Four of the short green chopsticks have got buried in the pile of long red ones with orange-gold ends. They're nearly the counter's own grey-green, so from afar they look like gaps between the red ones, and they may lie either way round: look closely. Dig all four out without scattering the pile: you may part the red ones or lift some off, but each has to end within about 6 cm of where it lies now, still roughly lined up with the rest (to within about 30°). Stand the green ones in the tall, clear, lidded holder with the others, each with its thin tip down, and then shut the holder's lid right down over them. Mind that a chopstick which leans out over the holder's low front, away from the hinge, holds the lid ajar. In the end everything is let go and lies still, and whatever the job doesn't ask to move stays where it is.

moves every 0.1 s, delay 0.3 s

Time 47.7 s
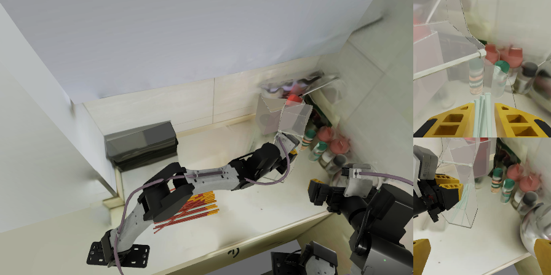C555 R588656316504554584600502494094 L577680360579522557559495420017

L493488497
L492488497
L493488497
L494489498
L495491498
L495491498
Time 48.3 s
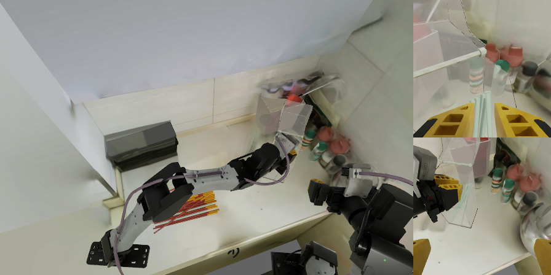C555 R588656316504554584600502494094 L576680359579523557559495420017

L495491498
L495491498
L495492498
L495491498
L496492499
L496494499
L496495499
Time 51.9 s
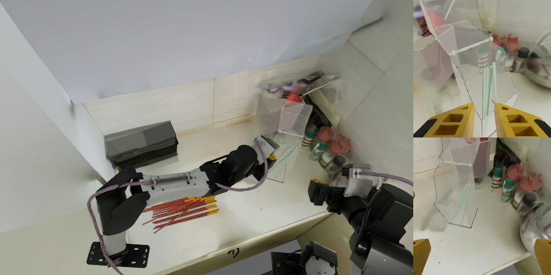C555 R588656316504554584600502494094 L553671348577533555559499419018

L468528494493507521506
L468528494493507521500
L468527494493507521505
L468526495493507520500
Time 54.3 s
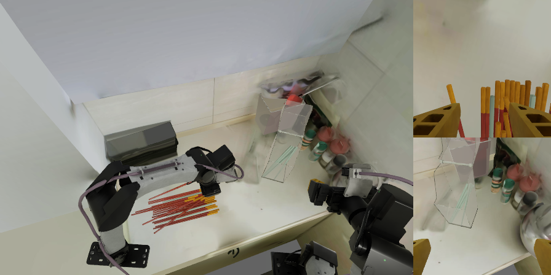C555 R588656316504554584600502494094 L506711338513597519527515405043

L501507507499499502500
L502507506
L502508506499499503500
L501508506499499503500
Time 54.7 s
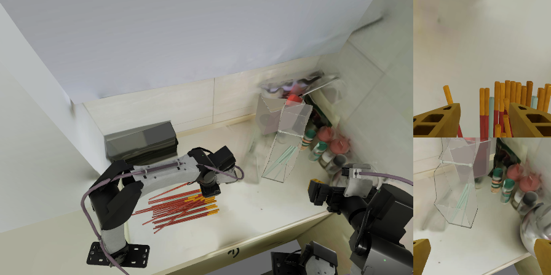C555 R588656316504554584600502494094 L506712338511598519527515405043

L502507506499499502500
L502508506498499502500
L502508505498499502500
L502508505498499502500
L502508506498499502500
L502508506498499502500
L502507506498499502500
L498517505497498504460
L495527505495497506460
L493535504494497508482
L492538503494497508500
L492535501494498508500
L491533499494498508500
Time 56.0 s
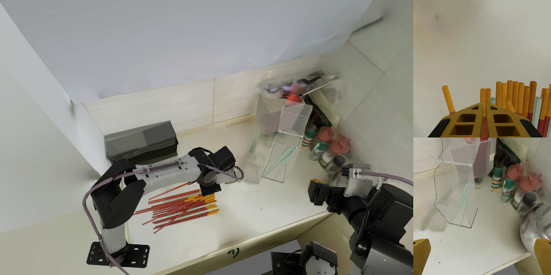C555 R588656316504554584600502494094 L505715338509598517527514405000

L491531499494498508500
L491528499494498507500
L492523500495498506500
L492522500496499506500
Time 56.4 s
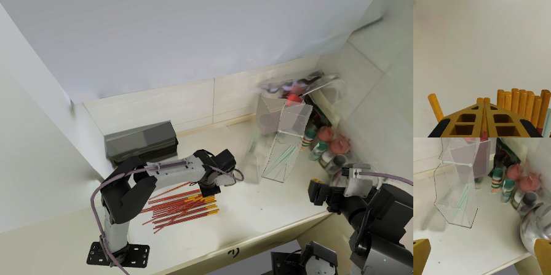C555 R588656316504554584600502494094 L504722338504599514527512404000

L491522505499498507500
L489522510502498508500
L488521514504497510500
L485522515505497511500
L485522516505497511500
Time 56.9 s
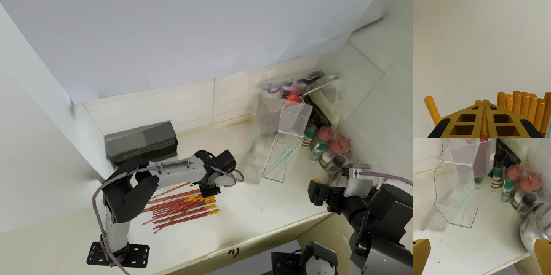C555 R588656316504554584600502494094 L504723339503599515527513405000

L485522516506497511500
L489512513505497508500
L492502510503497504500
L496488509504498499500
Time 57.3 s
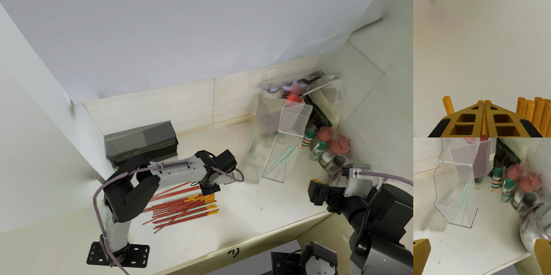C555 R588656316504554584600502494094 L503722343500597523527523406000

L500474509506498495500
L504476503502499493514
L505487498498500494514
L505502493493501496510
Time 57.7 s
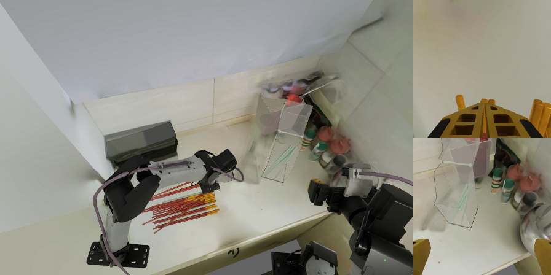C555 R588656316504554584600502494094 L502721345499596529528528408000

L503507493493500498500
L503506493493500498521
L503505492493500497521
L504505491492501497509
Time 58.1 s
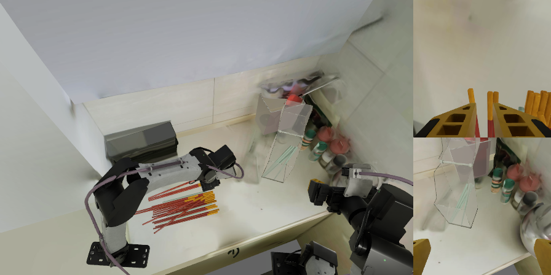C555 R588656316504554584600502494094 L504714345506595530529527408014

L504504490492501497500
L504504490492501497500
L502503493494500498500
L500503495495500499500
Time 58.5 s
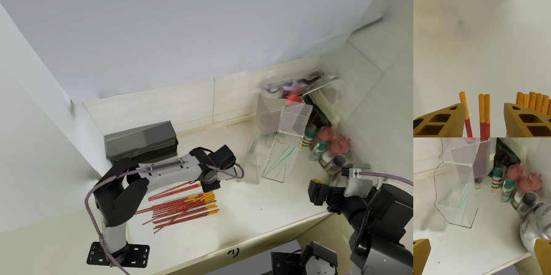C555 R588656316504554584600502494094 L506715343509596526529522407034

L499503497496499500500
L499503497496499500500
L498503498497499500500
L498503498497499500500
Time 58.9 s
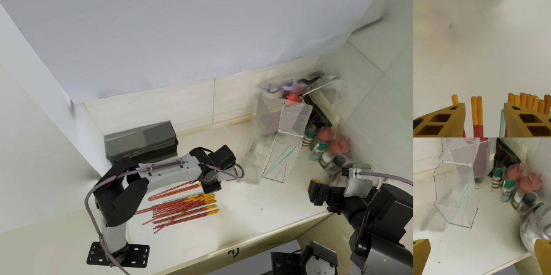C555 R588656316504554584600502494094 L507715342512597522528518406034

L498503498497499501500
L498503499497499501500
L498503499497499501500
L498503499
L499503499
L499503499
L499503499
L497508497496500502466
L495513495494501504466
L495518495494501505490
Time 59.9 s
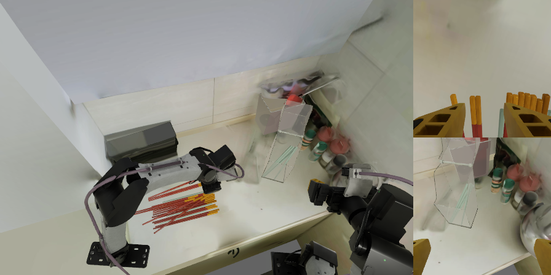C555 R588656316504554584600502494094 L507715341512597522528518406034

L495523495493501506500
L494528495493501506500
L494530495493501507500
L494529496493500507500
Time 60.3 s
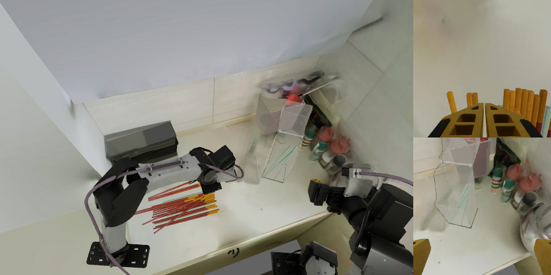C555 R588656316504554584600502494094 L506716340510598519527516405000

L493529496493500507500
L494525496494500506500
L495520497495500505500
L497513498496500503500
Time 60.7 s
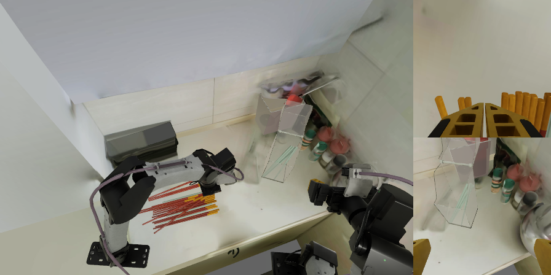C555 R588656316504554584600502494094 L505721339506599516526514404000

L498509499497500502500
L499506497496500500514
L500504495495500499509
L501504493494500499511
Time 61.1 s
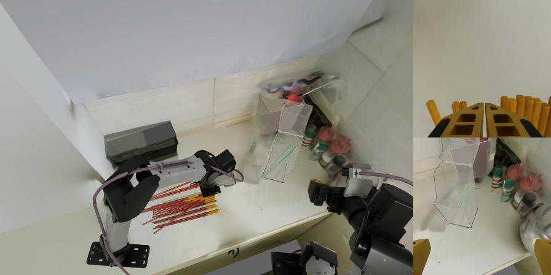C555 R588656316504554584600502494094 L504723339504599515525513404000

L501503491493500498505
L502503493494500499500
L501504493495500499500
L501504495496500500500
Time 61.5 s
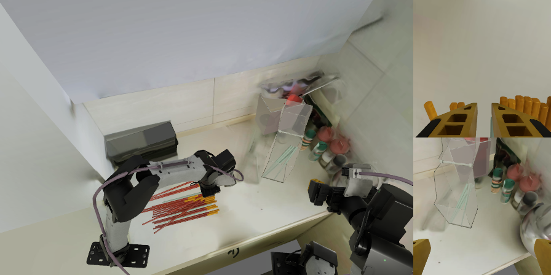C555 R588656316504554584600502494094 L504723338505599513525511404013

L500504496496500500500
L500504496496500500500
L500504496497500500500
L500504497497500500500
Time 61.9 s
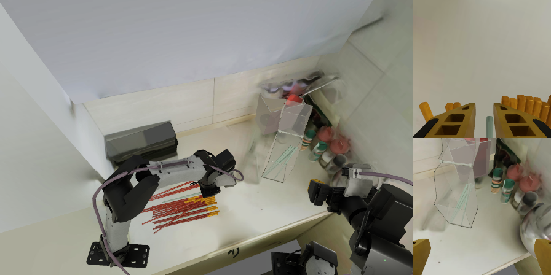C555 R588656316504554584600502494094 L505723338506599511525509404015

L499504497497500501500
L499504496497500501500
L500504497497500500500
L500504497497500500500
L499504497497500501500
L499504496497500501500
L500504497497500500500
L500504497497500500500
L499504497497500501500
L499511498497499502500
L500516500497498502500
L500516499497498502500
L499519499496498503500
L498521498496498504500
L500513498496498501500
L502504498497498499500
L503503496496499499500
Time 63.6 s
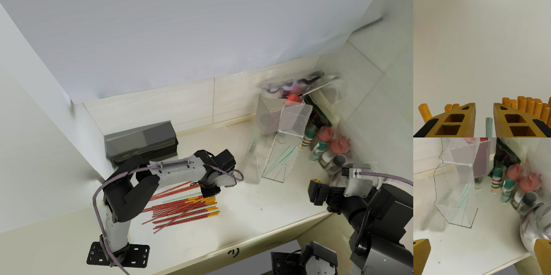C555 R588656316504554584600502494094 L505723337506599511525509404015

L503501496496499498500
L503501496496499498500
L502501497497499499500
L502501497497498499500
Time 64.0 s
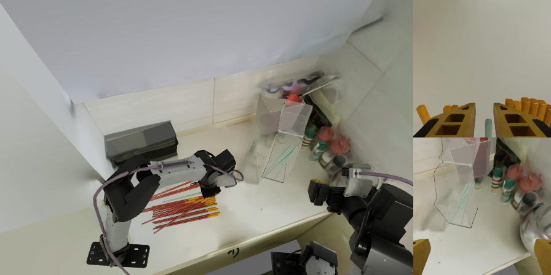C555 R588656316504554584600502494094 L505724337507599510525508404015

L501501498497498499500
L501501498497498499500
L501501498498498499500
L501501498
L501501498
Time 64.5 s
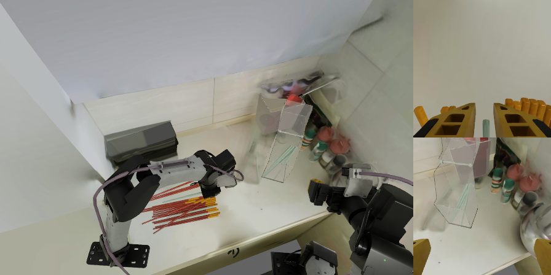C555 R588656316504554584600502494094 L505724337507599509525507403015

L501502498
L501501498
L501501498
L501501499
L501501499
L501502499
L501501499
L497500498497499501500
L494500497497499502500
L490499497496500503500
L487499497496500504500
L485500497495501505500
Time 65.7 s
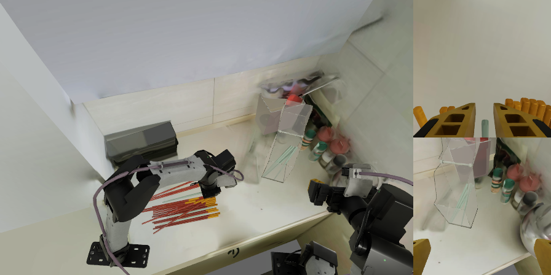C555 R588656316504554584600502494094 L505724336507599508526506404015

L486500497495502505500
L491500499497502503500
L496503500498501502500
L498506500
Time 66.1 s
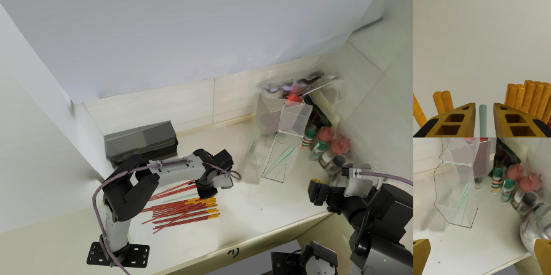C555 R588656316504554584600502494094 L501724335502600505526504404015

L497509499497501502500
L496512498496501503500
L496513498496501503500
L496514498496500504500
L495515497496500504500
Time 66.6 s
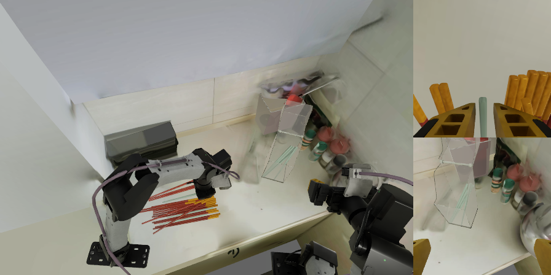C555 R588656316504554584600502494094 L499724334499600503525503403015

L496514498496500504500
L496512498497500503500
L496512499497500503485
L496512498497500503485
L495512498496500504500
L495512498496500504500
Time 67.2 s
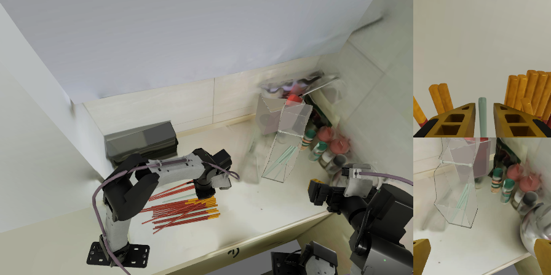C555 R588656316504554584600502494094 L499724334499600502525502403010

L496512499497500503500
L497512499497500503496
L496512499497500503496
L496512498497500503496
L496512498497500503496
L496512498497500503496
L495512498497500503496
L496512498497500503496
L496512498497500503496
L496512498497500503496
L496512498497500503496
L496512498497500503496
L496511498497500503496
L496511498497500503496
L496511498497500503496
L496511498497500503496
L496511498497500503496
L496511498497500503496
L499499501500500500496
L502487503502500497496
L504475505505500494496
L506463507507500491496
L519448511510498484496
L531439514511497480496
L542434516512495477496
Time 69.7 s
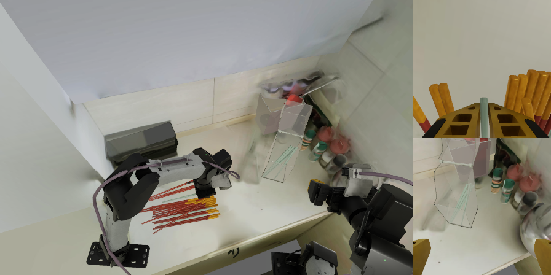C555 R588656316504554584600502494094 L499723335500600503525502403005

L551428518512493474496
L552424518512492473496
L538440510509494479496
L537440509509494479496
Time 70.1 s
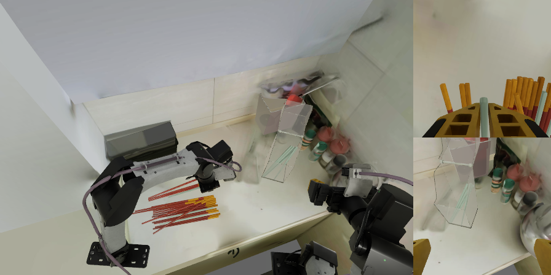C555 R588656316504554584600502494094 L506710339515598511528506404005

L541435510509494477496
L549423513511493473496
L536437508509495479496
L534439506508495480496
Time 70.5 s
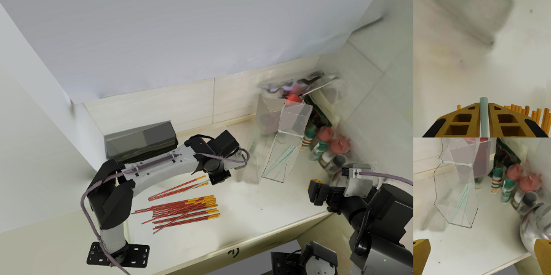C555 R588656316504554584600502494094 L518697343532592520535508407005

L537434508508494478496
L546421512511493473496
L547422513511492473496
L545431513509492476496
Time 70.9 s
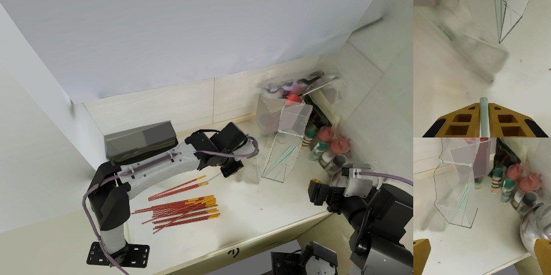C555 R588656316504554584600502494094 L530682347549583529541508409005

L544437514508491477496
L545441517508491477496
L546442518508491476496
L543452519507492479496
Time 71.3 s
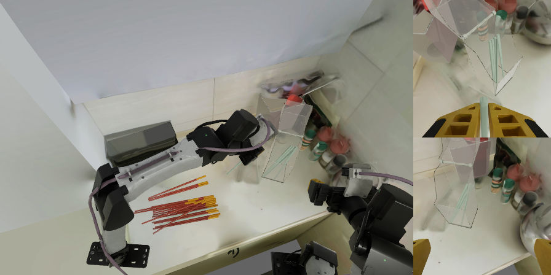C555 R588656316504554584600502494094 L546660351567562540547505412005

L538463518506492481496
L534469517506493483496
L521476509504494488496
L519480508503495490496
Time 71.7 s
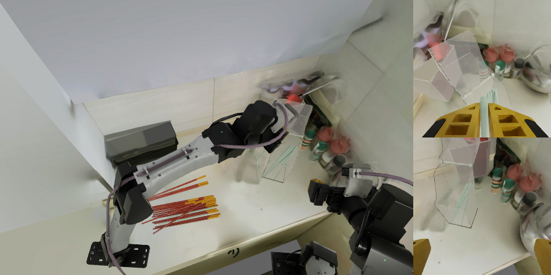C555 R588656316504554584600502494094 L561646357577542549553501415005

L520478508504496489496
L521479508504496488496
L518485506503497490496
L515485503502497492496
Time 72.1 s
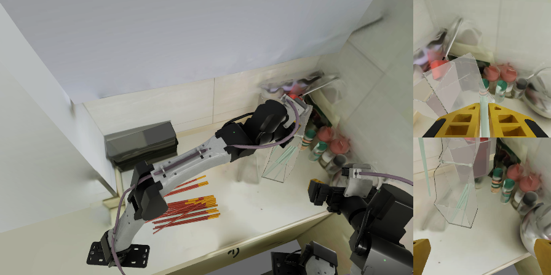C555 R588656316504554584600502494094 L570644362578532553557499418005

L511486501502498493496
L507487499501498494496
L505490498501498495496
L506490498501498495496
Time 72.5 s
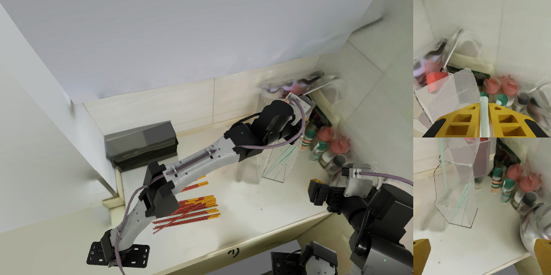C555 R588656316504554584600502494094 L576644365579526555558497419005

L506492498501498495496
L507493498501499496496
L505492497501499496496
L504489497501499496496
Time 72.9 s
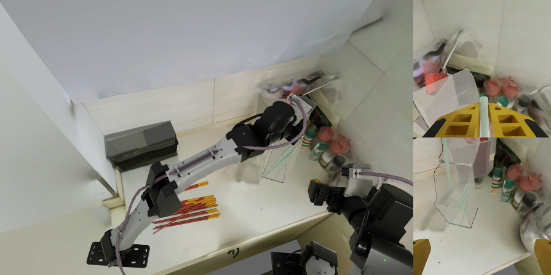C555 R588656316504554584600502494094 L577645366579525556558497419005

L502487496501499496496
L502487496501499496496
L502487496501499496496
L502487496501499496496
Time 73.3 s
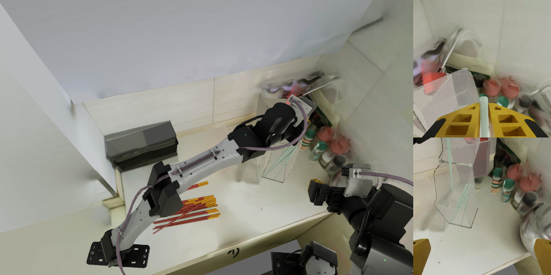C555 R588656316504554584600502494094 L578646366579525556559496419005

L502487496501499496496
L502487496501499496496
L502489496501499497496
L501489497501499497496
L500491499
L499494500
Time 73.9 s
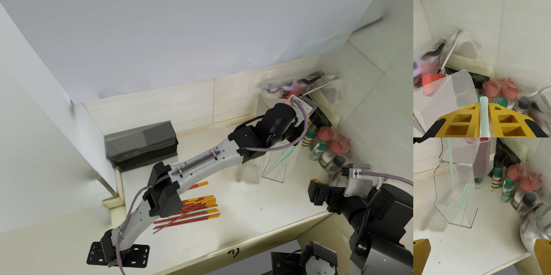C555 R588656316504554584600502494094 L578646366579524556559496419005

L499494501
L499495500
L499495500
L499495500
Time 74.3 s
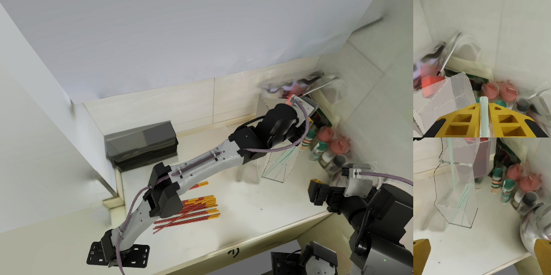C555 R588656316504554584600502494094 L579644365579523557559496419005

L499495500
L499495500
L499495500
L499495500
L499495500
L499495500
L498508498
L497520496
L494539493498500503496
L491539490498500503496
L490524489
L488518488
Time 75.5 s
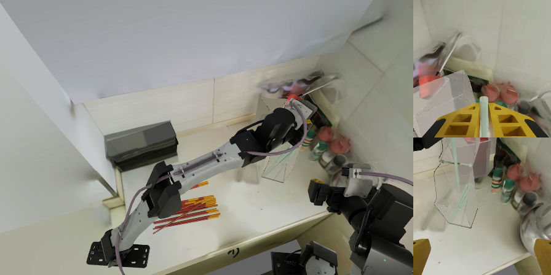C555 R588656316504554584600502494094 L580650366579521557559495420005

L488516488
L488513490
L489516493
L489512493
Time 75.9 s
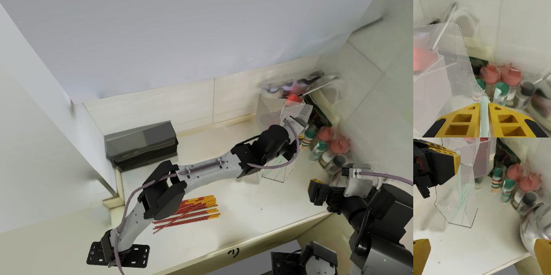C555 R588656316504554584600502494094 L579665363579523557559495419005

L490509493
L490506493
L491498495
L492496495
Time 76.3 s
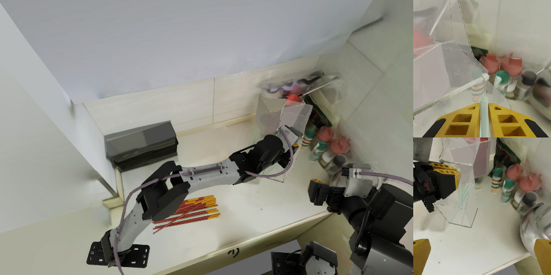C555 R588656316504554584600502494094 L577674361579523557559495419005

L492495495
L492497495
L492498495
L493498495
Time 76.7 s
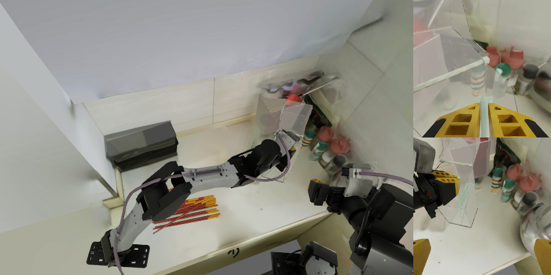C555 R588656316504554584600502494094 L576678361579523557559495420005

L493499495
L493497496
L493496496
L494494496
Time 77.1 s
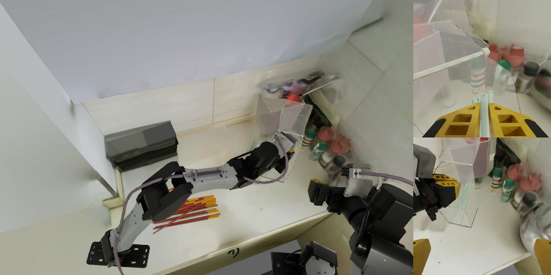C555 R588656316504554584600502494094 L576680360579523557559495420005

L494493496501500499514
L494493496501500499512
L494494496500500500508
L494494497
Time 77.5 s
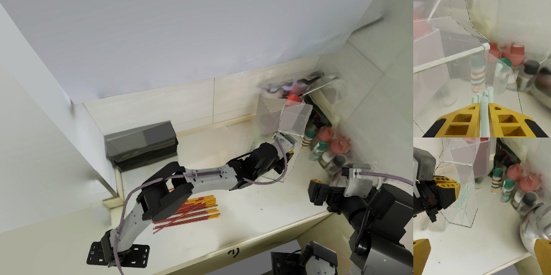C555 R588656316504554584600502494094 L575681360579523557559495420007

L494493497
L494493497
L494494497
L494494497
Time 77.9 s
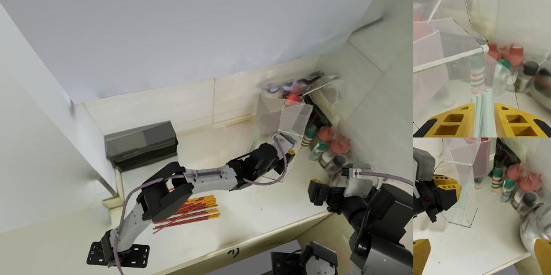C555 R588656316504554584600502494094 L576681360579522557559495419016

L494493497
L495493498
L495493498
L495493498
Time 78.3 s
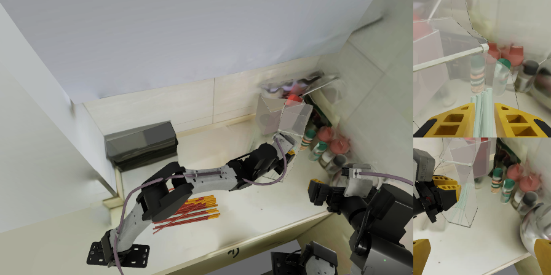C555 R588656316504554584600502494094 L575681360579522557559495419016

L495493498
L495493498
L495493498
L495493498
L496493498
L497495499
hold
L499502500
L499502500
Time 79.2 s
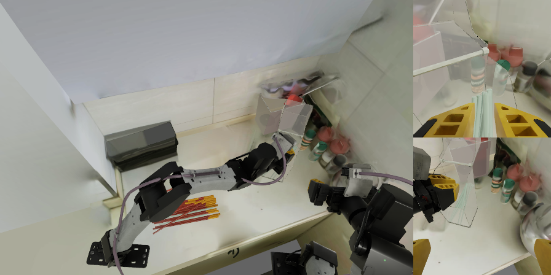C555 R588656316504554584600502494094 L574679359579522557559495419016

hold
L499502500
hold
hold
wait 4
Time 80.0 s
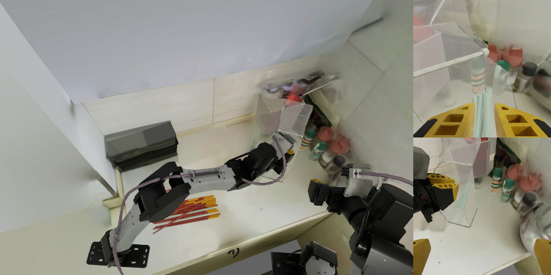C555 R588656316504554584600502494094 L574679359579522557559495420016

L491495495
L482490489
L474483483
L471476481
L473478481501500498500
L472487480499501502500
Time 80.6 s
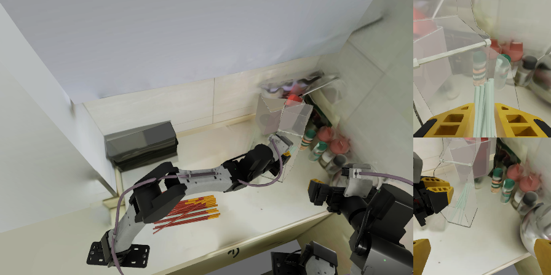C555 R588656316504554584600502494094 L569680357579525557559495420016

L469497480497501505500
L468504480496502507500
L468509481495502508508
L468514482494503510508
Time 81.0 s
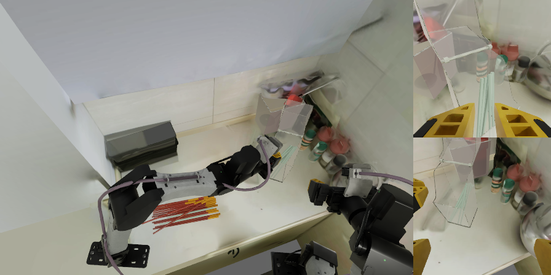C555 R588656316504554584600502494094 L558673351578525557560496420016

L468518483493503512500
L482513488495504507500
L482512489495504507505
L475518487494504510505
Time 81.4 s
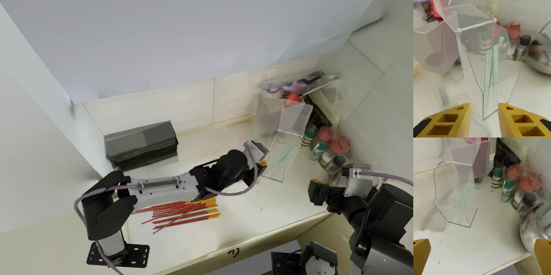C555 R588656316504554584600502494094 L545675344575538555560498420024

L467521486493504512500
L479512492496503507500
L480512492496503507505
L475518488495504511505
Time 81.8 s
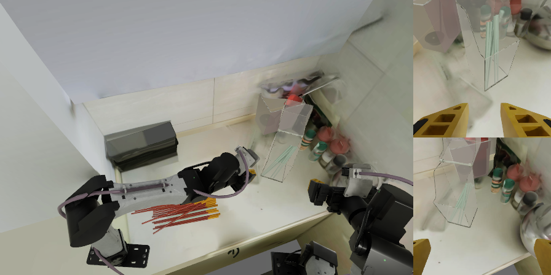C555 R588656316504554584600502494094 L536680339571550550558499419028

L467522486493504513500
L480513492496504508500
L480512492496504508505
L475518488494505511505
